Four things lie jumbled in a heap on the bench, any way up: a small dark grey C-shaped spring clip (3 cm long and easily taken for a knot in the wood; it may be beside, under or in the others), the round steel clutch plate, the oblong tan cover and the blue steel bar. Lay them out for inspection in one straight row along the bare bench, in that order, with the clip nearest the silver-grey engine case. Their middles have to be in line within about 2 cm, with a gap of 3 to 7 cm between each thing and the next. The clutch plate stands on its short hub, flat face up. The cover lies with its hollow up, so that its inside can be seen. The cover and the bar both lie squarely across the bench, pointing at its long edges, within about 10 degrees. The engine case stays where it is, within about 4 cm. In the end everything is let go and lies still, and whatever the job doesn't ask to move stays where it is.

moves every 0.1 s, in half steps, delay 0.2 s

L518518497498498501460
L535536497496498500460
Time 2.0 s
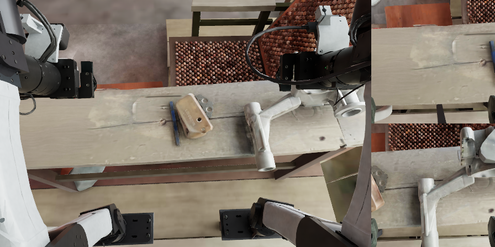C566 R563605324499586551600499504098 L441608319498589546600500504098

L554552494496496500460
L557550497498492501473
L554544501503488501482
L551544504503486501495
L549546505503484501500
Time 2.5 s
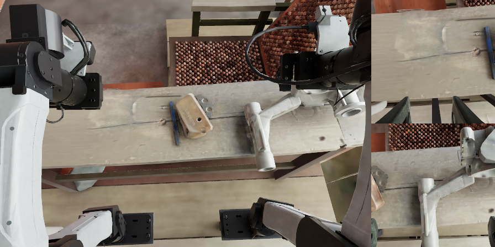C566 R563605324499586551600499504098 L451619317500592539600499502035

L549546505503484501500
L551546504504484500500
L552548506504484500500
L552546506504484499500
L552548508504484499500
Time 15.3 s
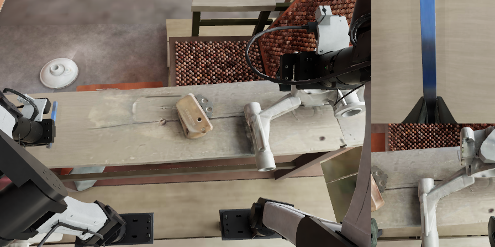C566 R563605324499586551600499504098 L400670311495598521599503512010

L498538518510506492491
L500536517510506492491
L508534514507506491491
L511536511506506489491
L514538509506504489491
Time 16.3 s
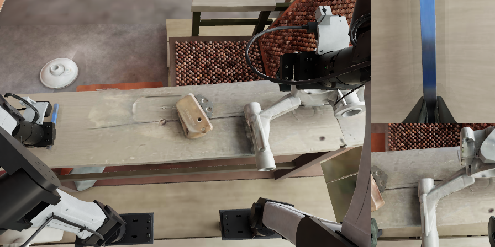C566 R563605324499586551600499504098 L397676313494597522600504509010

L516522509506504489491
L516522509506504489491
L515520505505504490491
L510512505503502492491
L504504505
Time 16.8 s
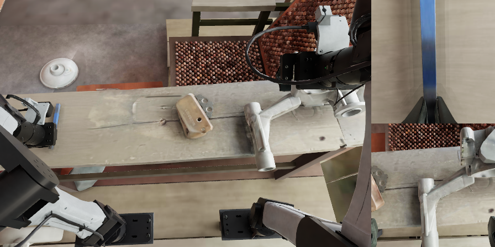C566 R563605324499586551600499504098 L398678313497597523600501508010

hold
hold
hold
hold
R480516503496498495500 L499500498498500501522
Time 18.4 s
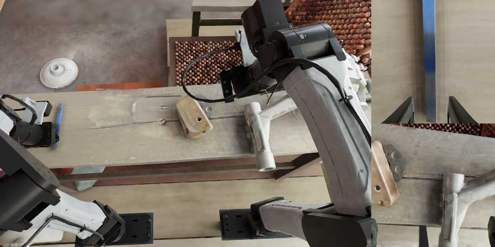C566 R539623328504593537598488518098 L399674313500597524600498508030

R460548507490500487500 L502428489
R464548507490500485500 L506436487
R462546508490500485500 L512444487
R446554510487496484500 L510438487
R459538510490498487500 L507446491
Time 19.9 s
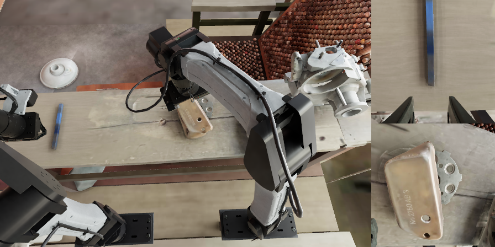C566 R507650336519596521591475534098 L399657311501597524600497508030

R488514496492498486500 L499486498
R491518493492498486500 L499494498
R495516491492498486500
R502510489493500488500
R503508490493500488500
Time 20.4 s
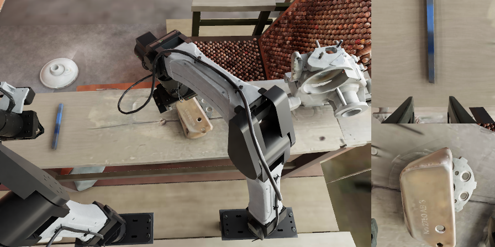C566 R501654336522596518589473536098 L399654311499597525600499508030

R501508491493498488500
R499512492492498486500
R500512489492498486500
R506508489495498487500
R512504487496500489500
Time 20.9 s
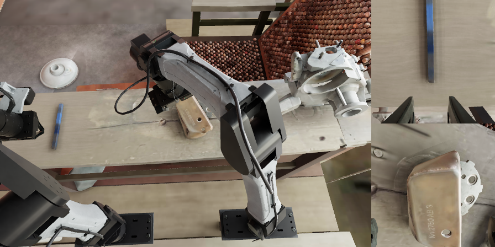C566 R499656337523596517588472537098 L399654311500597525600499507030

R513500489496500489500
R513500489496500489500
R515500488496500489500
R511500489496500491500
R508502493498500494500
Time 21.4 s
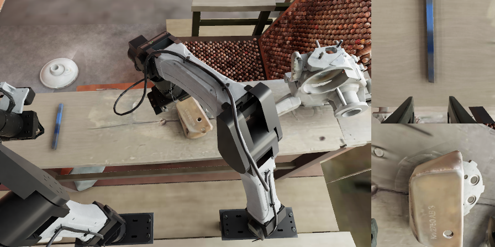C566 R499657337525596516588471538098 L399654311500597525600499507030

R505502496
hold
hold
hold
hold
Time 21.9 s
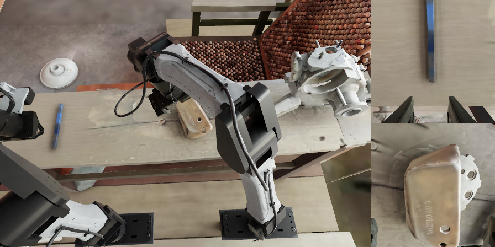C566 R500656336528595515587468538098 L399654311499597524600499508030

R504514499
R508526499496500501500
R511534500
R511536506
R507536508500498506500
R509534512500498506500
R508532514501498508500
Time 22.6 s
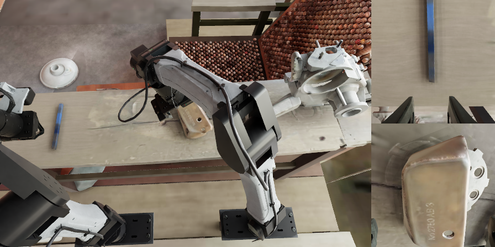C566 R502662334530595512586467539098 L399654311499597524600499508030

R504530516503498507500
R501522513503498507500
R498520511503498507500
R500518511501498508500
R504520509500498506500
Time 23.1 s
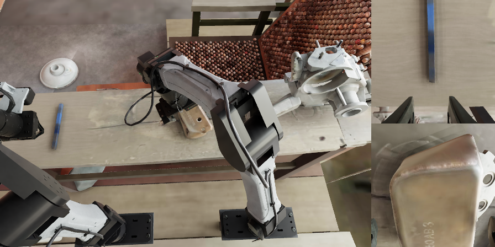C566 R504668335530595512586468539098 L399654311499597525600499508030

R504518509500500506500
R501518508500500506500
R501520508500498506500
R503522507
R502518506
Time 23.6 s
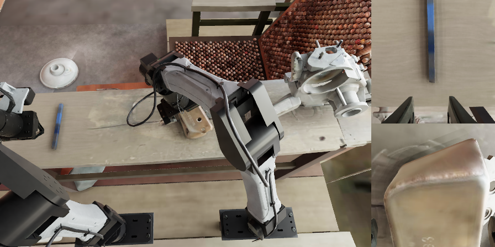C566 R505671336529595513586468539098 L399654311499597524600499508030

R500512506
R498508505
R500508504
R501508502
R501506502
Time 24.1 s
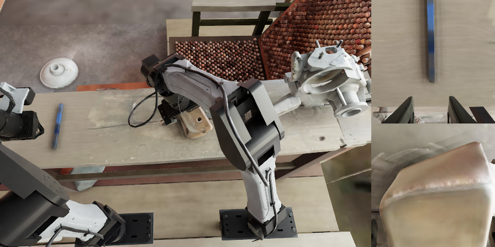C566 R505673336529595514587468539098 L399654311499597524600499508030

hold
hold
hold
hold
hold
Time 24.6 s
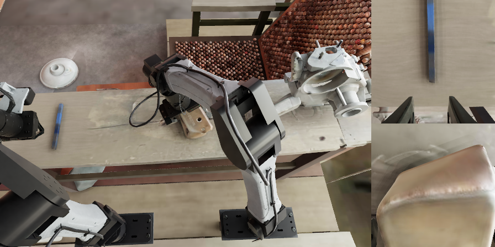C566 R505674336527595513587470540098 L399654311499597524600499508030

hold
R500498500500502500460
R500498500500502500460
R499498498500502500460
R497500497498500501460
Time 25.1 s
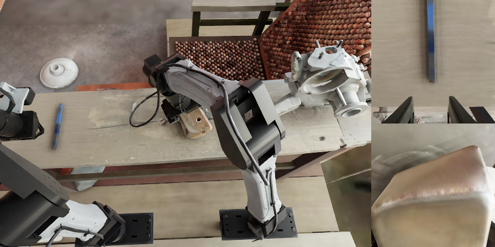C566 R506674337527595514586469540080 L399654311499597524600499508030

R497500497498500501460
R499500498498500501460
R499476498
R499452498
R499432498
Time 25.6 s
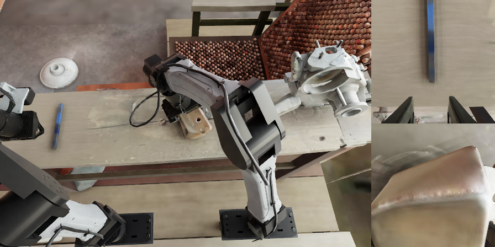C566 R506674337527595513587470540077 L399654311499597524600499508030

R501418502
R506424500
R510432498
R511450496
R510460498
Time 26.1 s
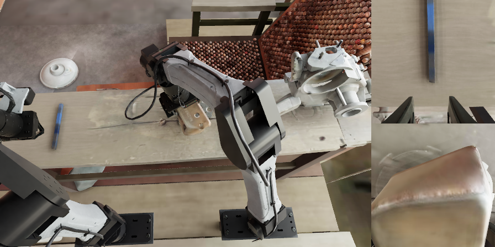C566 R504666337526596511587472540077 L399654311499597524600499508030

R506466500506500500490
R505468502508500499490
R504468505509500501490
R505468507509500501490
R505468507509500501490
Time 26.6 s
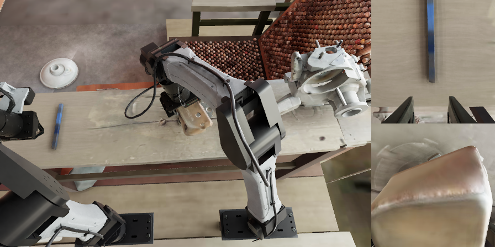C566 R505664336527596509587471541077 L399654311499597524600499508030

R504474505506500500490
R502484506
R504496505
R503502503
R503504501
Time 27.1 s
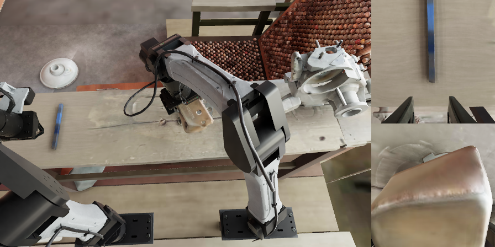C566 R505660336526596512587471540077 L399654311499597524600499508030

hold
R500504500
R500504500
R500504500
R500504500
R498504501
R498504501
R498504501
R496500500497504510490 L511500502507494497500
R492496501496506519490 L521498505516488496500
R484490502494510534490 L540494508526478490500
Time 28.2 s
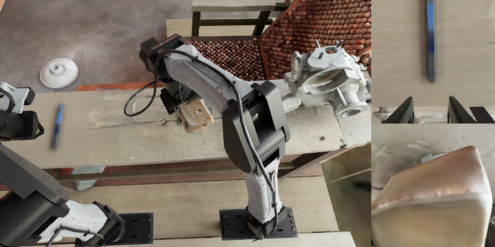C566 R505659336527596513587470540077 L399654311499597525600499508031

R477482502492512546490 L553484514538470487500
R470474501492514557490 L555474521545466485500
R464470497491512559490 L556472528548464481500
R459472494490512562490 L557474531549466477500
R455476496490510562490 L558474533549468472500
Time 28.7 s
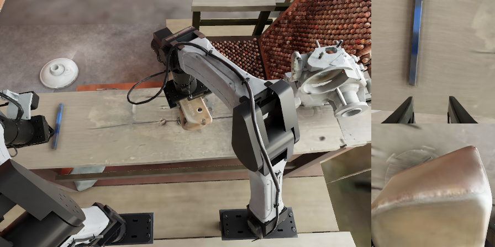C566 R505658338510599507594488532077 L407655310500593538597491521031

R455476494490510564490 L560474533550472468500
R454472497491510566490 L561470534549474466500
R450468498492512568490 L562470534548478462500
R449462501493512569490 L564468533547482460500
R448460503493512569490 L567468534545486457500
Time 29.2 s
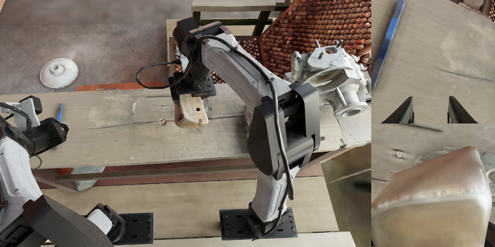C566 R503655337480598501596519522077 L417653312505580559588469535031

R446458504495512571490 L571468533545490455500
R446454504495512571490 L570466531544494453500
R446452504496510572490 L572464530541498452500
R445446508496510572490 L572462530539502451500
R447444508498510574490 L573460528536506450500
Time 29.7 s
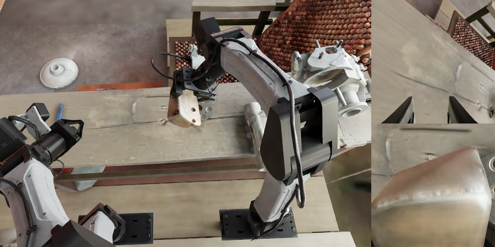C566 R499652337451587499587549508077 L428652315516563576572440535031

R447440508498510574490 L574460525534510448500
R449436507499510575490 L575460522531514447500
R450430511502510577490 L575460522529518448500
R453428512502510577490 L576458520527520447500
R456424513504508576490 L576456518523524448500
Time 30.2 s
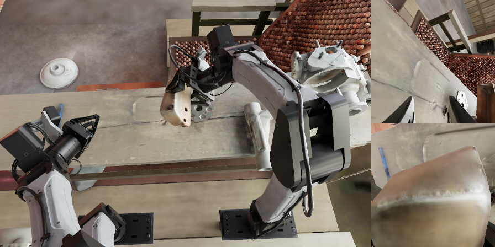C566 R495649338426567502567574494077 L441650319533542584548416523031

R456418513506508577490 L575458516519528450500
R459414511508506576490 L574458514515532451500
R463410510508506576490 L575458512512534454500
R466404511512504575490 L576456509509536458500
R469400508515504571490 L574454508508538460500
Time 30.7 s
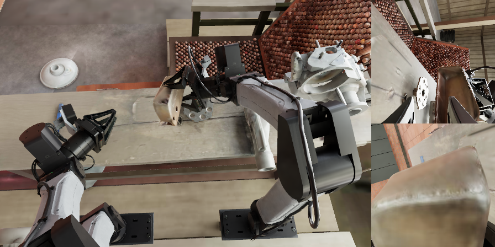C566 R490648339409539511536591478077 L454647322554522581519403514031

R475412501518498557490 L555458502509528473500
R480428497518496551490 L549462498508528477500
R483442489516494541490 L547462495508526482500
R483446485517494534490 L550472496504528483500
R486448480519492527490 L540474493504522488500
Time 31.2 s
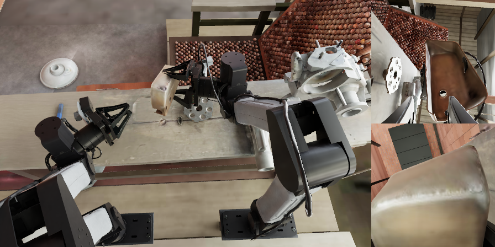C566 R487640343403512521506596474077 L464644325571509570498401514031

R488458481519494521490 L532472494505518492500
R493470481517494517490 L528474495506516493500
R493478483516494513490 L529478497504518494500
R493484483515496511490 L530478499504518494500
R493486483514496509490 L523478498507514495500
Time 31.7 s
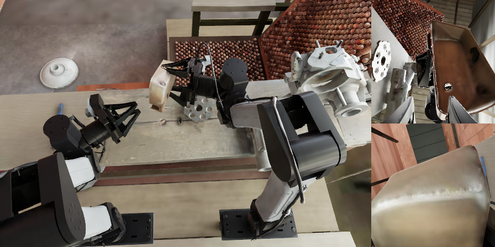C566 R485635343402500521494597475077 L470643325578504562491402518031

R495486482516496507490 L523478498505514496500
R497488486515496505490 L523480498505514496500
R498486490514496503490 L520480497506512498500
R500488494511496502490 L514484497506508500500
R498492494507496502490 L509484496507506502500
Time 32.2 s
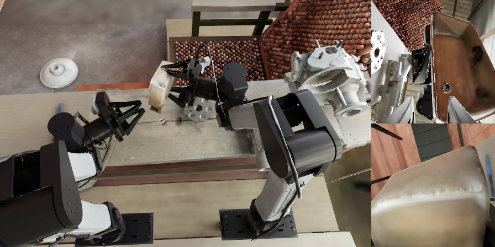C566 R485634342402496521491597477077 L473642325582502557488403520031

R499496496 L509486496507506502500
L509486496507504502500
L509486496507504502500
L507488497507504502500
L506490498507502502500
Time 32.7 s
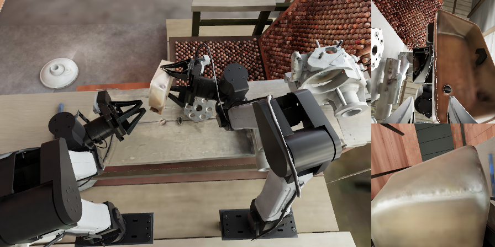C566 R485633341402494519490598481077 L473641325583501556488403520031

L502492499
L502496499
hold
hold
hold
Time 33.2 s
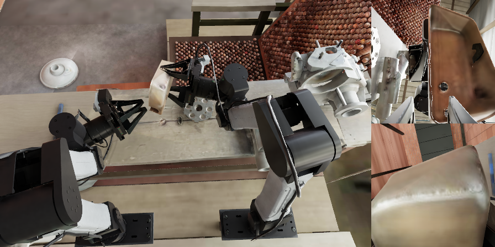C566 R485633341402494518491598481077 L474640325584500555489402517031

hold
L507502508497502499500
L518504514496506500500
L523504521496506500500
L525508525494506500500
L523514526494502500500
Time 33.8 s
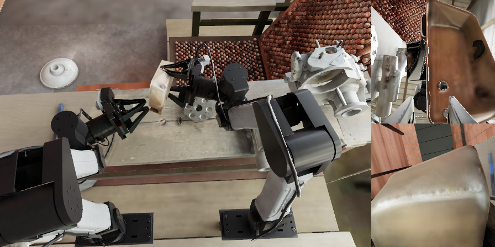C566 R485633341402494518491598481077 L477639325586499551489402516031

L521514526
L512514521496496500500
L510512520496494500500
L507510519498494501500
L510506520498494501500
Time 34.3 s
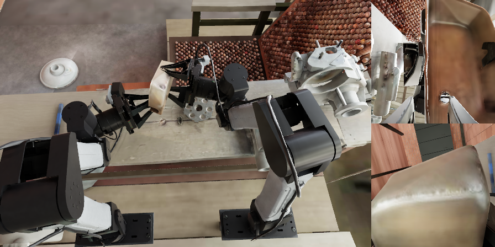C566 R485633341402494519491598480077 L482639328588500547490402519031

L507506519498494501500
L507508519498494501500
L507510519498494501500
L507510519496494501500
L504508516498494501500
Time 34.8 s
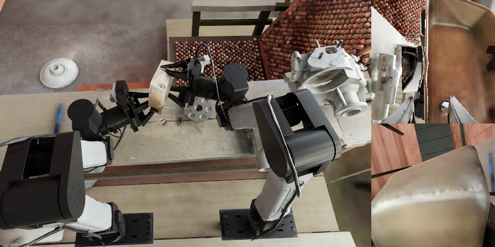C566 R485633341402494518491598481077 L485639330588500548490402518031

L499508513
L495508510
L495508510
L495508508
L497508508
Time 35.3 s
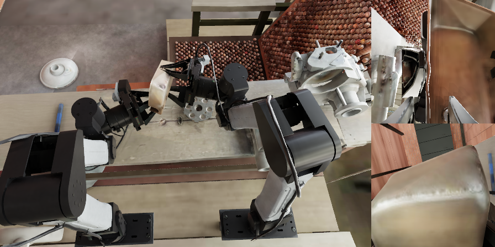C566 R485633341402494518491598481077 L486640331587500548490402519031

L496504506
L498502505
hold
hold
hold
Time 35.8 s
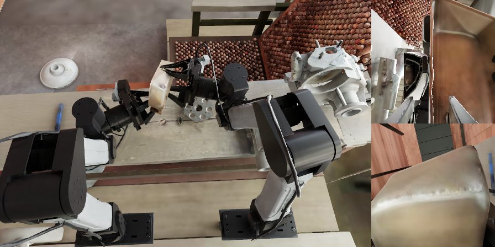C566 R485633341402494518491598481077 L486640332587501550490402519031

hold
L500500500498500501469
L499500498498500501469
L499500498498500501488
hold
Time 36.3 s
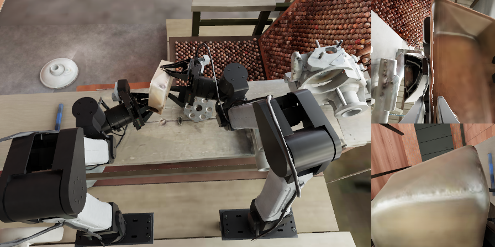C566 R485633341402494519491598481077 L486641332587501550490402519008

hold
hold
hold
hold
hold
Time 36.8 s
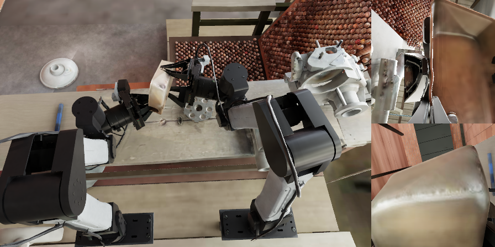C566 R485633341402494519491598480077 L486641332587501550490402520004

hold
hold
R500500500503502501522
R500500500503502501522
R500500500503502501520
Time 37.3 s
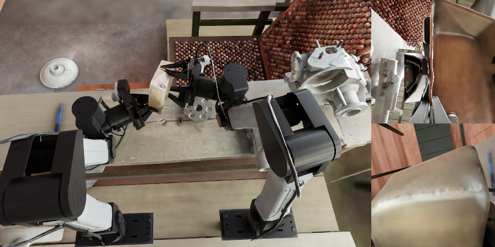C566 R485633341402494519491597480077 L485641332586501550490402520004

R499506498 L500494500
R499508498 L500494500
R499510498493498498500 L500494500
R513510495493498498500 L500494500
R527512492495498498500 L500494500
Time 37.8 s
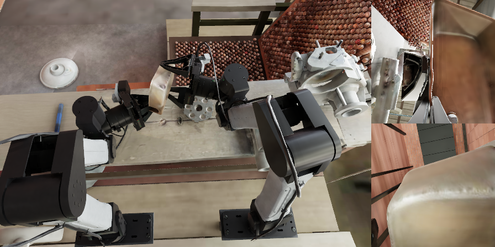C566 R485632341402493519490598484097 L485641332586502550490403522004

R543512490495498498500 L484502498505500509497
R556512485 L468510495505500518497
R573504478498498494500 L452516493505500528497
R583496470501496491500 L445520491505500535497
R582490468503496490500 L451524491502502533497
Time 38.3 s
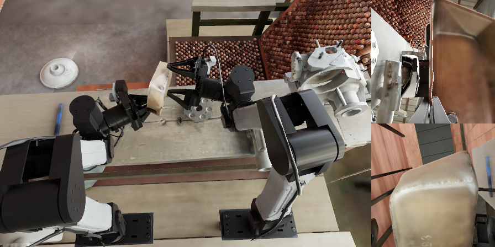C566 R490634341402494521491598482097 L483641331585505552495402518004

R572486466506496476500 L446540482497504537497
R562492465505494462500 L439548474493506543497
R560490462503496452500 L432546468495506547497
R564496465502496445500 L430542463498506550497
R574508458498500439500 L430546458498506550497
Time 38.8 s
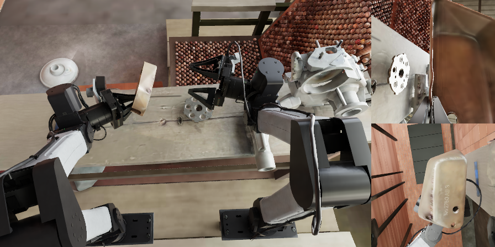C566 R505629339403503524501600490097 L469644333579523557520403512004

R584504446497502432500 L434548457495506549497
R593492436502502428500 L435548459495506547497
R598480428505502423500 L432540464497504546497
R600478421506500421500 L430534469498504546497
R598482415504498421500 L430532474499504548497
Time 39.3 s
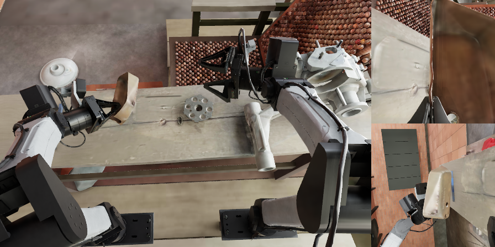C566 R514627342408525529525597496097 L453651330565547560553416509004

R591488413499498425500 L427530477501502547497
R580496418496498433500 L425528478501502547497
R568504426492500441500 L424526480503500546497
R568500437495502444500 L423524483503500546497
R570490447499504447500 L423524485505502547497
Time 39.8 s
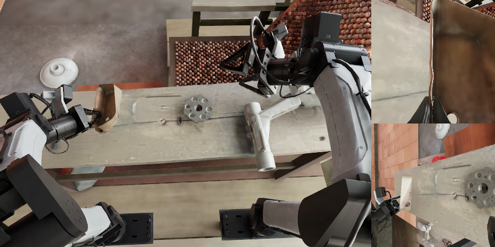C566 R530620335428559537564576504097 L437658326544564563578438508004

R571482451503504447500 L423526483506500549497
R570478454503506447500 L424534482505500547497
R570480454503506447500 L427538483505500545497
R571480455504506449500 L444548489505502535497
R568482459503508452500 L462558495503502525497
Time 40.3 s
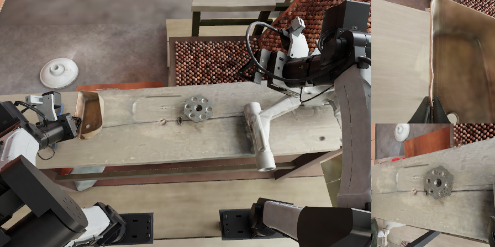C566 R543616330454577543587549506097 L420664324520573566594467508004

R552488463501506463500 L482554498500502511497
R545488467500506468500 L493540498
R542488469502506471500 L496524501
R540486470503506473500 L501520502
R532486472501504480500 L506520498
